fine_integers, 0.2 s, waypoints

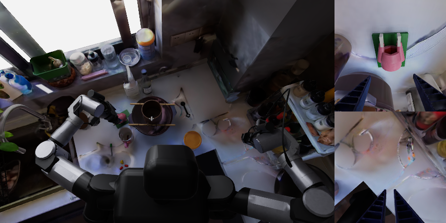R 249 -449 203, 24 -9 -97, -34 -94 0, 16. L 427 270 98, 13 -22 -97, 85 53 0, 79. Camera 31 -7 1263, 34 -1 -94, 0 -100 2
24903,-44906,20292,30230,-5278,3913,1572,42749,27027,9844,14084,25495,-1837,7895

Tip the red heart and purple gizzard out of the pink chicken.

24897,-44909,20292,30265,-5287,3823,1616,43132,26292,6976,14057,25519,-1854,7788
